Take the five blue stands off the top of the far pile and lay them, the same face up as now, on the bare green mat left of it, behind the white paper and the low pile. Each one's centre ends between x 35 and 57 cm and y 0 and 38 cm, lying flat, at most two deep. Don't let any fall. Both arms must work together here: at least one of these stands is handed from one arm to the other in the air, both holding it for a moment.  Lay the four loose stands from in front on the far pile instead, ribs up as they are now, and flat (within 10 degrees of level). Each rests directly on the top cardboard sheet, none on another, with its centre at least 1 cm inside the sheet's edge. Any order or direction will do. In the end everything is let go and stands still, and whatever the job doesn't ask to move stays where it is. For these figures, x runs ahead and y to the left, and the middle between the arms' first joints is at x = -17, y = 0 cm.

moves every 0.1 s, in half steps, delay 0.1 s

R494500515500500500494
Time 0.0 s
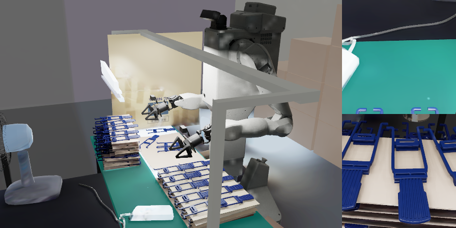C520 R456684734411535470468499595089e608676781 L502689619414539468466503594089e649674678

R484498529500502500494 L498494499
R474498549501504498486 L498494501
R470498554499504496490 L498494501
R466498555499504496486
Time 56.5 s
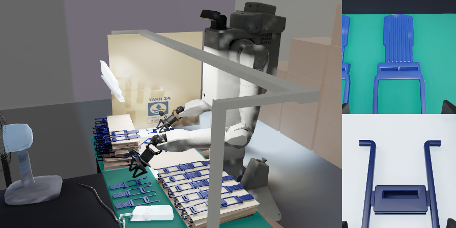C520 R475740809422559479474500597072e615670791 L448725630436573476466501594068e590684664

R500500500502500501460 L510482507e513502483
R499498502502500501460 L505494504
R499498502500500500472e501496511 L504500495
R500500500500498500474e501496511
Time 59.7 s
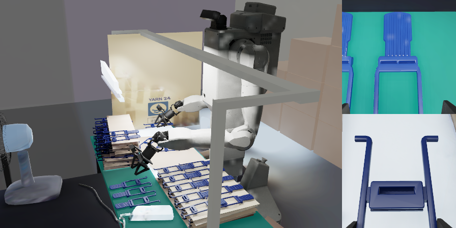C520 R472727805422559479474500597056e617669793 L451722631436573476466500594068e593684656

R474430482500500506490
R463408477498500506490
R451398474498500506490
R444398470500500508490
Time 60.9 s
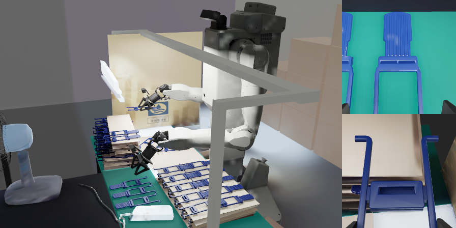C520 R442689787419555480475500597056e592678793 L451722631436573476466500594068e593684656

R432494468
R432496468501500498490e428512498
R432500468e427510502
R432498470502500499490
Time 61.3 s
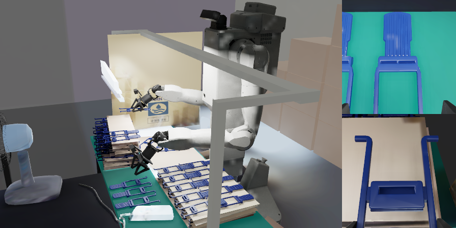C520 R431690781420556480476500597056e581681791 L450722631436573476466500594068e593684656

R432500470
R433502466501500498490
R435502471
R442500477502500499490
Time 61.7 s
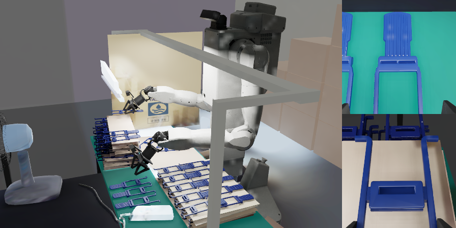C520 R419691775421558480476500597056e568682789 L451722631436573476466500594068e593684656

R457500484
R470512489
R479520494
R485524494
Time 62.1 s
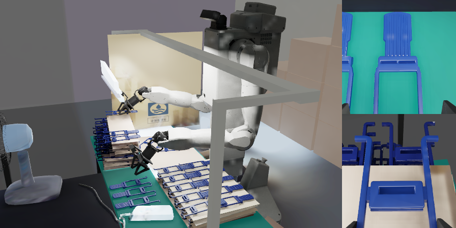C520 R411692772421558481476500597056e560683787 L451722631436573476466500594068e593684656

R489520495e491498508
R490514497e492498512
R494512498
R498512501
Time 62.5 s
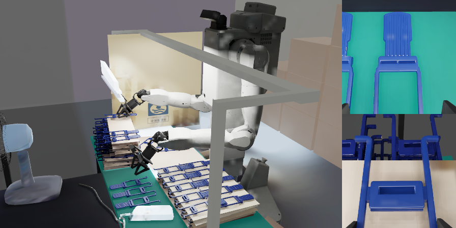C520 R409696771421559481476499597056e559682787 L451722631436573476466500594068e593684656

R498516499
R498516499
R499510502
R500504500
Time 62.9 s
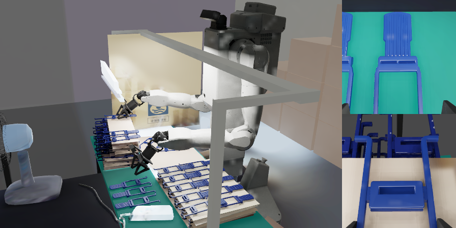C520 R409698771421558481476499597056e559682788 L450722631436573476466500594068e593684656

hold
hold
R499500498500500500514 L494486515502500501495
R499500498501500498513 L487472532504502501495
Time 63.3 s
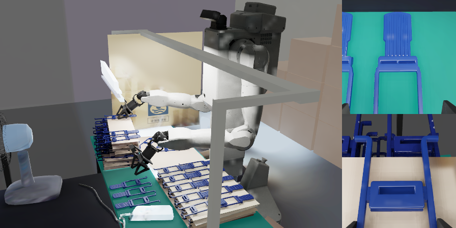C520 R409698771421558481476499597057e559682788 L451722631437573476465500594067e593684657

R502488501501500498512 L479460550505504504483
R506476502 L473450565507504504487
R506466502 L476450568507504504493e481498515
R504478501 L484466543506502502500e487498496
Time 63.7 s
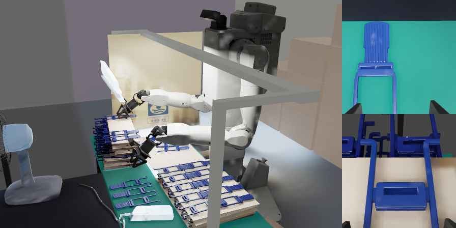C520 R410695770422559481476499597068e560682788 L447714642435573480467496594049e590684660

R516484509499498502500 L485466539505504504489
R532482511499496502500 L487462530501500502489
R542482514500494500500e537492546 L485456552503502503494
R530490511e525490543 L486464550e485498500
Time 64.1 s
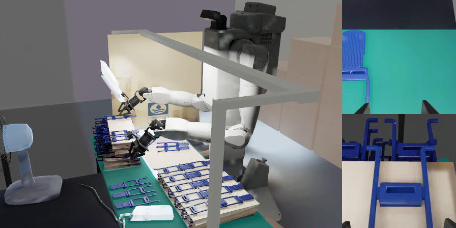C520 R414691771421557478474500596068e563682791 L444707649433572482468493595038e588683661

R533498516502494501500 L485464554503502505491e488498490
R542502514501492502500 L485460546500502506491
R549502510499490502500 L486456535496500507495
R561508519500490500500 L488454557497502510496
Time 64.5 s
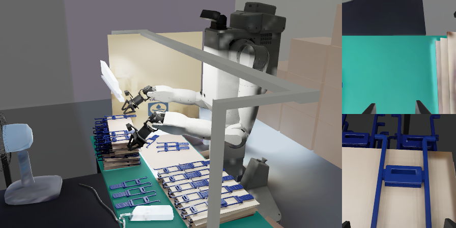C520 R421690773421556475469499595068e570680799 L442700658431570483469492595029e585683663

R566504523501490502500 L487454573499502510500e490498514
R573504523501488502500 L494456571494500513500e495500509
R576508519500486500500e573466558 L498458564490500514500
R575506521500488500500e570462560 L505462555483496516500
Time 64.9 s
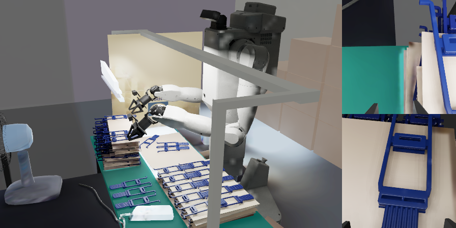C520 R432691776422555470463498593068e581676805 L440692672426564483471493596025e584683665

R574504523501488502500 L507468562485496516500
R573506521501486502500 L509488563488500511500
R576508519500486500500 L508504546491500508500
R575508521502488501505 L504506514495498505500
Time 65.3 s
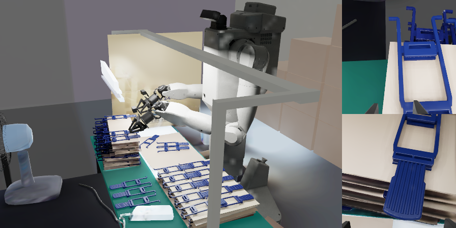C520 R448691781424553462453498588068e596668815 L441686685419553475470499595025e586683669

R573504521501488502505 L502508501e509500521
R574506517499486502500 L501504496e508500523
R575508521500488500500 L502504501
R575506521500488500500 L501504511
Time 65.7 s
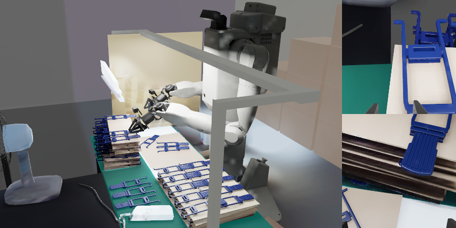C520 R459691784426551456447496585072e608661819 L441687683419552472468501595025e587683671

R576506518499488502500e568470486 L502502507
R576508518499488502500e568476472
R576510519500490500500
R574512517500486500500
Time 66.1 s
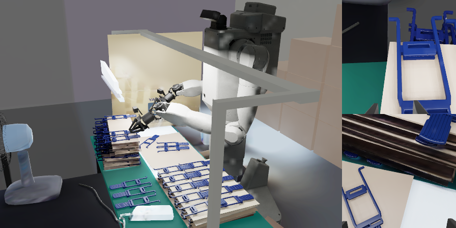C520 R473691788429549449440495580072e620655819 L441687684419553473469501595025e587683671

R574516517502482501500e549480473
R561534505505476497500e528500466 Le502500513
R546550492505476495500 Le502500513
R510556474507476491500
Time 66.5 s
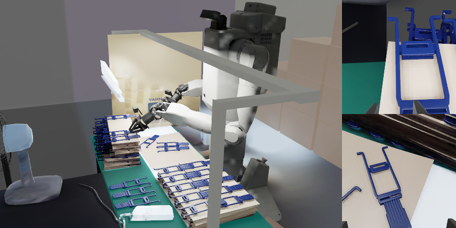C520 R487696789437551441429494570072e627652816 L441687684419553473469501595025e587683672

R481554472509476490500e445538505
R459546470509480492500e429554494
R444538463505486495500
R448540462504486493500
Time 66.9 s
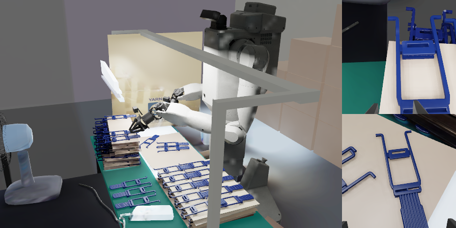C520 R484706783450557435419495558072e618657817 L441688684419553473469501595025e588683673

R448540471507486491500
R447540474509486492500e423532509
R450534471508486494500e426530504
R462518479505492497500
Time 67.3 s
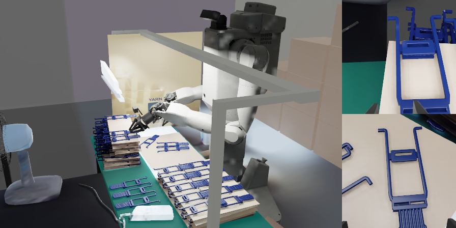C520 R474716776461563433413498549072e604663820 L441688684419553474469501595025e588683673

R473518486503494497500
R479524492503494497500
R477526491503494497500
R479516486503494497500
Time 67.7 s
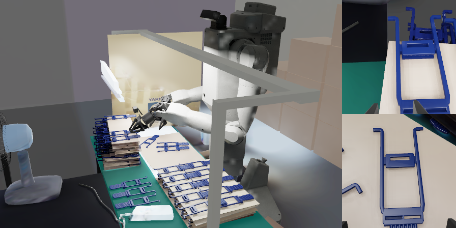C520 R471720773465565433411499546072e597666820 L441688684419553474469501595025e588683673

R484508491
R488510497
R494514500
R496516499502498499500
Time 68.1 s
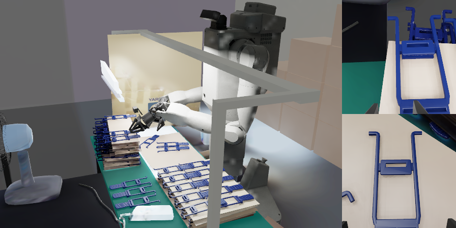C520 R467722771466566433410499544072e592667819 L441688684419553474469501595025e588683673

R495514496
R491514495502498499500
R492508498
R496504501
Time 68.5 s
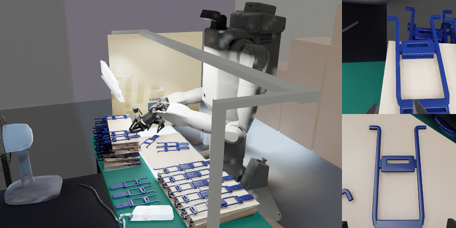C520 R467725770468567433410500543072e591668819 L441688684419553474469501595025e588683673

hold
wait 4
R495510490496500501500 L485508496501498496500
R490520478493500502500 L471516492503498490500
R484532460489500503500 L453524489506498487500
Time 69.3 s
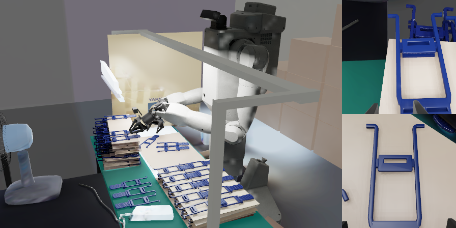C520 R466727770468567433409499542072e589669818 L440690684421555473469501595025e586683674

R481538449486500506500 L440518485506498485500
R481544451488500505500 L439524487506498487500
R481544457491502504500 L445530488505498491500
R485536473495502503500 L466530495e464492481
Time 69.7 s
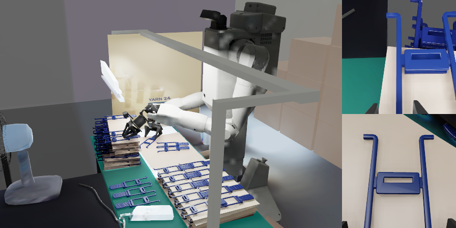C520 R463736761466560428409500542072e585673812 L429696681427564474468501595025e575680676

R490528483 L483528495e480496474
R496514493 L494514492
R499504498 L496504486
R501500498498500499460 L498500493499498502474
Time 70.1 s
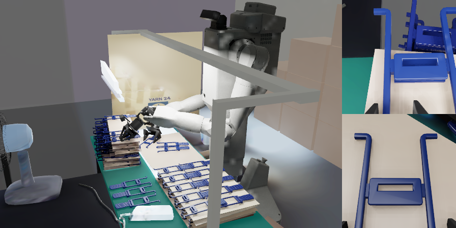C520 R461739759466560427409500542072e583675809 L427700681428565476468500595025e572679674

R501500496498500499460 L497496495499498502474
R499500496500500500472 L497498495500500500488
R501498498500500500474 L497498495500500500495
R501498498499500502474 L497498495500500500495
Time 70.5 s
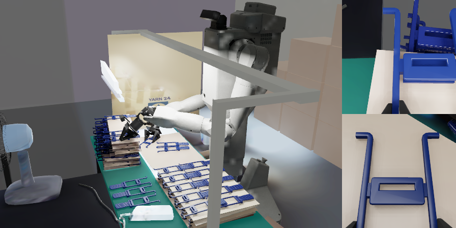C520 R461739759466560427409500542057e583675809 L427700681428564475468500595005e572679674

R501500498500500500474 L499498498500500500495
R514494502 L501490498
R527488506 L500480500
R536462506 L500460500
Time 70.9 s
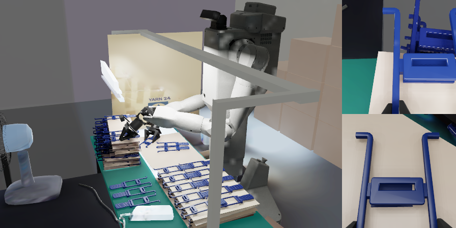C520 R462738759466559427409499542057e584674809 L427699681428565475468500595005e572679674

R538444511 L499442502
R525442507 L497448503
R514458502 L496460507
R506480502 L498482506e494498492
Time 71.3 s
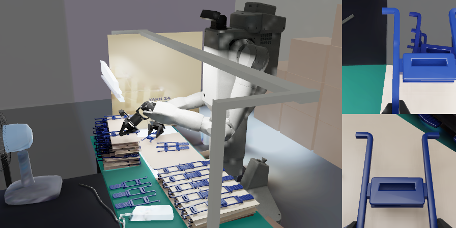C520 R468729760466560428410499543057e591671812 L427690680428564475468501595005e570679674

R504492501 L499496502e497500489
R501496502
hold
hold
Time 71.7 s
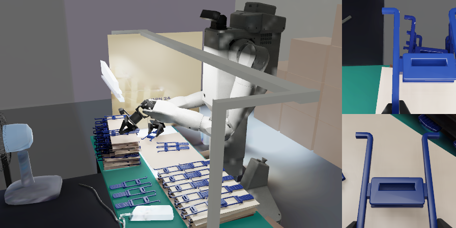C520 R468728760466559427409499542057e592671813 L427689681428565476468500595005e570679673

hold
R502480501498502501490 L503498482499498504495
R502460499 L508498465496498505495
R507440496496504501490 L511502453496500505495
R511430491496504501490 L512506451
R511426491495504503490 L513508454499500504495
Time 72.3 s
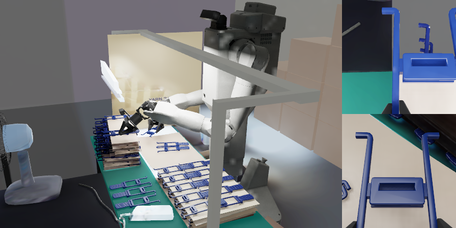C520 R468719760464558427410499544057e594670814 L427689674426562474467501595005e572680669

R513426489495504503490 L512508460498500506495
R511428491495504503490 L513510462
R511426491496504501490 L514514458499498504495
R506456493 L508510471
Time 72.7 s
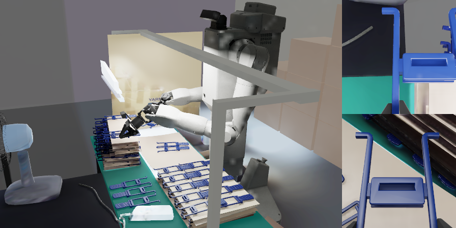C520 R470704759460555427412499547057e599669814 L429690666424559473467500594005e575681663

R492456491498508501490 L509514476
R478448490498516501490 L508516471499502502495
R471434484497518503490 L510518465
R455446481497522503490 L514530452498498501495
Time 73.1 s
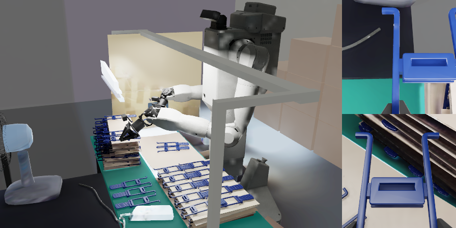C520 R468693757455555430416500554057e599670811 L431692660423557473467500594005e578681658

R441464481499526502490 L516538451
R429482480500528500490e458534451 L514548458
R427492477500528500490 L516556459
R427496479500528500490 L514560465
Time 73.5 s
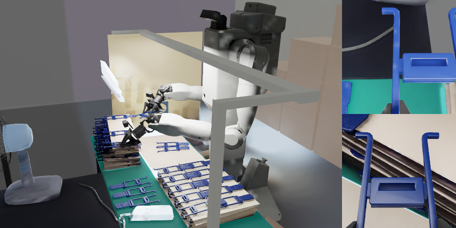C520 R455688754442555440428500569057e593675802 L433700651422556472466500594005e582682653

R426502483501528498490 L513562470501498496495
R427502479501526498490 L510566480502500494495
R426500481500528500490 L509566484502500494495
R427500479500528500490 L508564488502500494495
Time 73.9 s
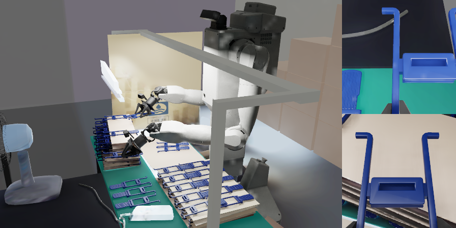C520 R441689752432557454443499582057e584681789 L434711646424558472466500594005e584682650

R427502477501528498490 L508566488502498492495
R427502477501526498490 L507568491504500493495
R427498479500526500490 L504566493504500495495
R431500478500526500490 L504562493502500494495
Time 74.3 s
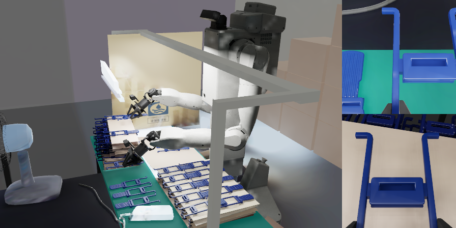C520 R429691750426558466458499591057e575684776 L436723644426562472465501594005e584682650

R440504477498522499490 L502552499
R454502479498516499490 L499536502503500497495
R469512485500512500490 L499528502
R479520492500508500490e485500485 L497522503
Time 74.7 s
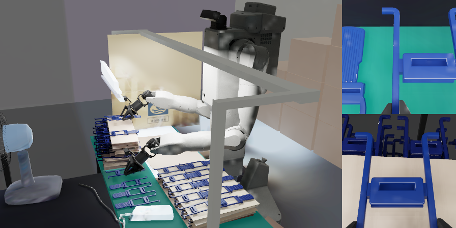C520 R419691747422558477471499596057e567685763 L437733642429564472464502593005e583682649

R485522494500506500490e490500497 L494520507
R489522495 L496518505
R488512499502504501490 L498514508
R494512498 L498512508
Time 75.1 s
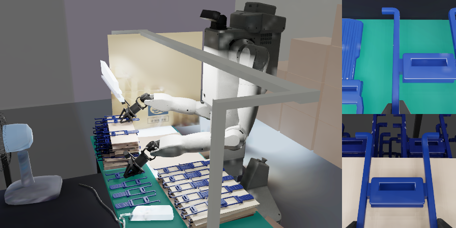C520 R417696746422559480475499597057e566685761 L437737641429565472464501593005e582681650

R495510496 L498510508
R499514498e499500516 L498512508
R501516498e500502521 L498512508
R498508499 L498508508
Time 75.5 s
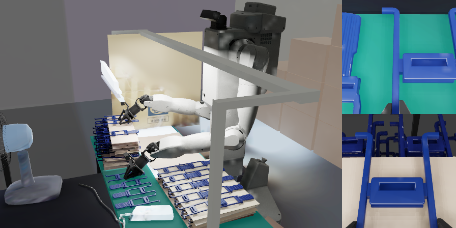C520 R416698745421558481476500597057e565685761 L437739641429564472464501593005e582681650

R499506504 L496500507
L496498507
L498498508e499502512
L500500508e501502513
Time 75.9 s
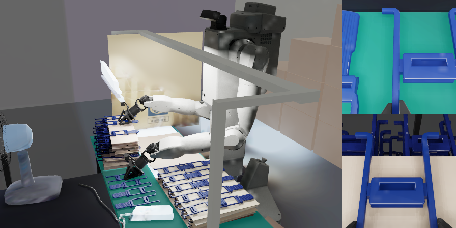C520 R416699745421558480475499597057e565685763 L436740641429564472464501593005e581681650

L501502504
L504506501
L502504499
hold
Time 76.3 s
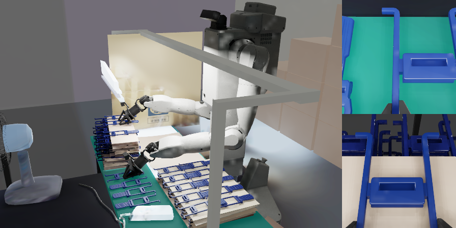C520 R415699745421558481476499597057e565685763 L436739643428564473465500594005e581681651

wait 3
R500500500500500500514 L501500498500500500515
R500500500500500500513 L501500498500500500515
R500500500500500500512 L500500500500500500513
hold
